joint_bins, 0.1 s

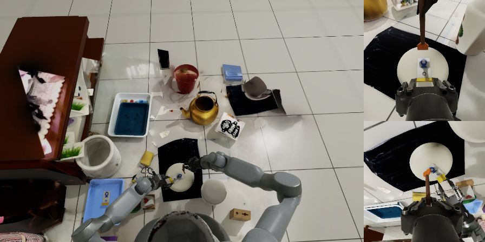R joints 2 49 -70 83 -130 15 21, 479 -25 203, 17 61 -77, -96 28 0, 12. L joints 43 -56 24 -77 -16 26 23, 426 59 67, 29 -49 -82, -86 -51 0, 43. Camera 66 -1 1542, 48 -2 -88, -4 -100 0

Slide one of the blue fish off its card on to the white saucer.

128 129 128 129 128 128 127 0 127 127 128 129 128 128 128 86
